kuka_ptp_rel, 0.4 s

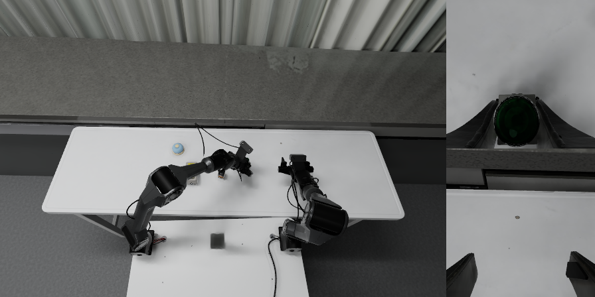R joints -17 77 -15 -30 -33 16, 307 -336 101, 88 -3 -47, -3 -100 0, 69. L joints -52 120 -85 -5 24 -2, 310 -137 63, 33 -48 -81, -79 -61 4, 29. Camera -170 -17 1029, 51 -2 -86, -3 -100 0

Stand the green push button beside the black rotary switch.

R: GRIP(70.2)
L: PTP_REL {A1 -1.75, A2 1.58, A3 -0.28, A4 -3.95, A5 -0.85, A6 5.37}
L: GRIP(14.2)
